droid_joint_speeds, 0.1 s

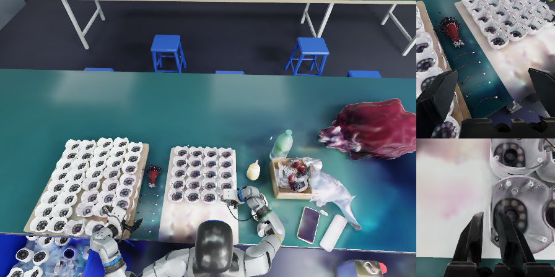R joints -51 -37 36 6 5 31 72, 297 -53 30, 1 59 -81, 100 3 3, 15. L joints 51 70 90 -4 -40 48 -84, 164 347 210, 72 -39 -58, -46 -89 4, 82. Camera -121 16 1184, 57 3 -82, 4 -100 -1

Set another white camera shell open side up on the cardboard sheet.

[-0.04, -0.36, -0.22, -0.19, 0.17, 0.05, 0.27, 0.81, 0.00, 0.00, 0.00, 0.00, 0.00, 0.00, 0.00, 0.00]
